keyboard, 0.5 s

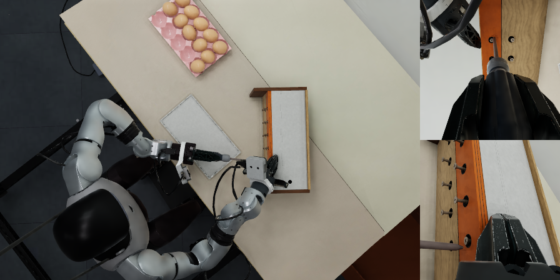R 182 1091 -10, 47 49 74, 81 -57 -13, 0. L 18 1123 -7, 99 2 -14, -1 100 3, 26. Camera 1221, 0 100 4, 100 0 0

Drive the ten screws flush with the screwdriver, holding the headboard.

R> a1 r1 w1 L> a8 f1 s1 k22 e2 j2 x26
